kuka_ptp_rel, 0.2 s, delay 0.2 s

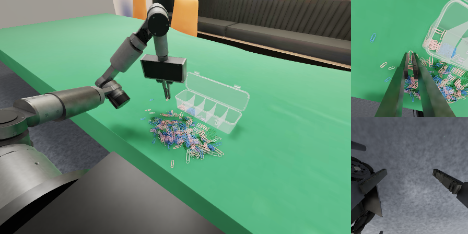R joints 68 -80 -88 -82 8 55 -5, 180 -378 -498, 10 -5 -99, 5 -100 6, 92. L joints -156 -70 127 -95 -55 129 -66, 566 378 70, 14 2 -99, 30 -95 2, 7. Torso joints 344. Base. Head 35 42. Camera 130 32 447, 61 43 -67, 57 -82 0

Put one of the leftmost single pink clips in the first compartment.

L: PTP_REL {A1 -0.55, A2 0.94, A3 0.00, A4 -1.76, A5 -0.91, A6 -0.49, A7 4.38}
L: GRIP(4.1)
